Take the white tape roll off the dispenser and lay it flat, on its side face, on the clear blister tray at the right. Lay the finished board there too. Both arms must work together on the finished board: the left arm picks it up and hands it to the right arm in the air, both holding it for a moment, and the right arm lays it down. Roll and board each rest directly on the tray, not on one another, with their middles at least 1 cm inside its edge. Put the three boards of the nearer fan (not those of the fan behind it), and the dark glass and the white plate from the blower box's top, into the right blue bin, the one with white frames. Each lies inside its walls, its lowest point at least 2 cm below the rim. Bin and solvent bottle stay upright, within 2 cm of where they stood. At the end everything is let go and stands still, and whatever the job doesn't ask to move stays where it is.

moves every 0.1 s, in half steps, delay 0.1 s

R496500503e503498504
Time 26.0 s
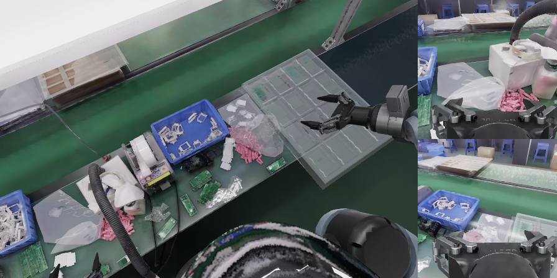C564 R572666356435557551562501579103e639637231 L406702259480556581597498525104e491671141

R486498506503494499500e509490516
R469496511504484500500e517478536
R455496517504478500500e524466556
R440498520504474500500e528456574
R423500520504468502500e527450589
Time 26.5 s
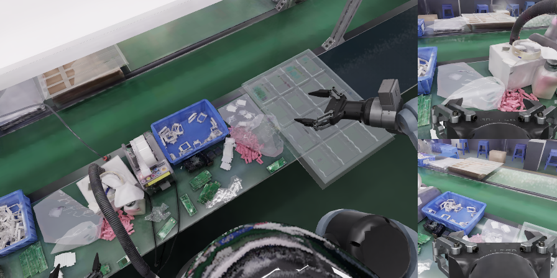C564 R564665359429555544552498585103e642632239 L406702259480556581597498525104e491671141

R411502518504464505500e522448607
R399508514503462506500e514446618
R390516507502460508500e504448629
R380520499502458510500e489452639
R374528489501458512500e475458645
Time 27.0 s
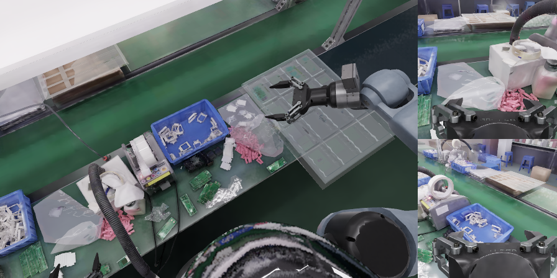C564 R537665361414548519519496598103e645620268 L406702259480556581597498525104e491671141

R370532480498460512500e460466647
R368538468494460515500e445478645
R369540457494462520500e432492640
R373544445492464519500e421504630
R378544439491468520500e412514618
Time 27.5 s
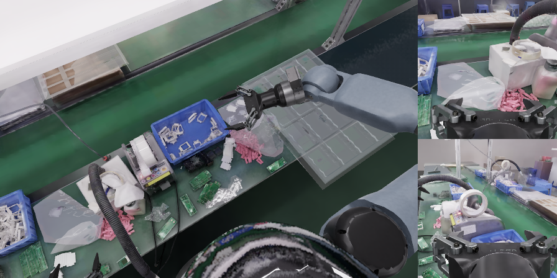C564 R502672353407533485483498599103e632614305 L406702259480556581597498525104e491671141

R385540434491470520500e407520607
R399540430491474518500e406528590
R408536430491476518500e408532574
R422532433491480518500e416536559
R435528440490484515500e425534546
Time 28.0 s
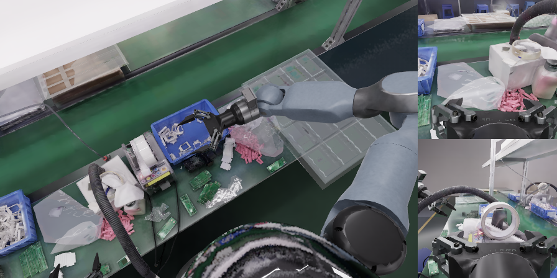C564 R474679335409513460459499591103e610619329 L406702259480556581597498525104e491671141

R449522450492488511500e440528531
R463516462495492509500e456520522
R480510478498496504500e476512512
R493506492e491504504
hold
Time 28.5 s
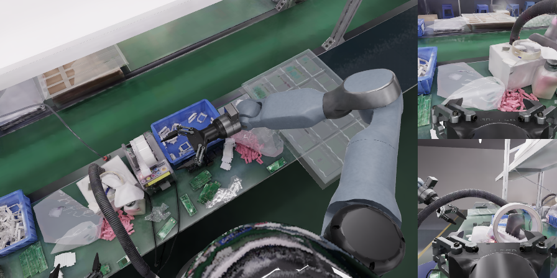C564 R464683325412503452452500588103e597625336 L406702259480556581597498525104e491671141

hold
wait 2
R491502495500500500460
R483502493500500500460
R481502492499498502460
R485502494500500500465
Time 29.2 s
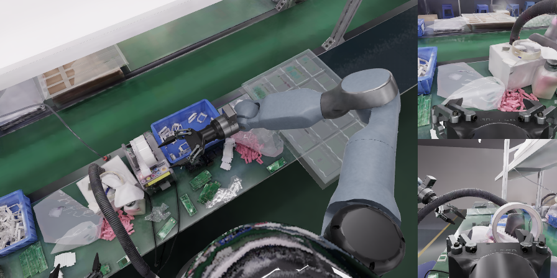C564 R462683324412503452452500588069e596625336 L406702259480556581597498525104e491671141

R486502497500500500478e482492508
R487500495500500500488e481490510
R488502498
R494500499
R493500496500500500488
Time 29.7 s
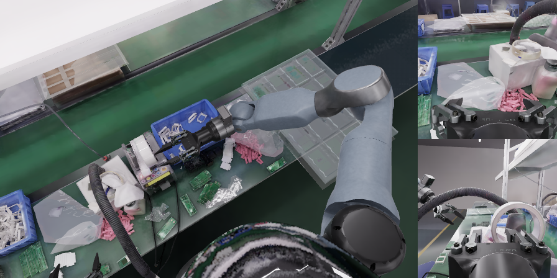C564 R459684323412503452452500588041e592625338 L406702259480556581597498525104e491671141

R491500495500500500488
R490500493500500500491
R492500494
R492500494
R491502495
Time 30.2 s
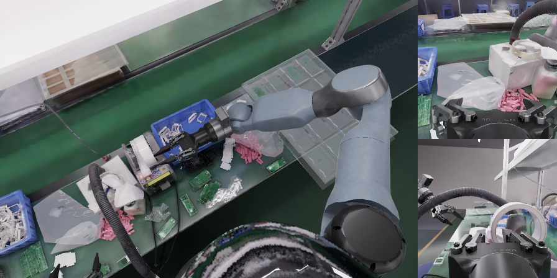C564 R457684322412503453453500588029e591625338 L406702259480556581597498525104e491671141

R491502495
R491500495
R491502495
R492500494
R494500494
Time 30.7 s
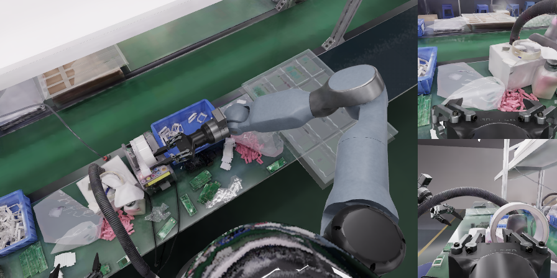C564 R454684321412503453453500588029e589625339 L406702259480556581597498525104e491671141

R497500496499498502472e491496504
R501500498499498502472
R501502503500500500482
R501500503500502500493
R501500503500502500492
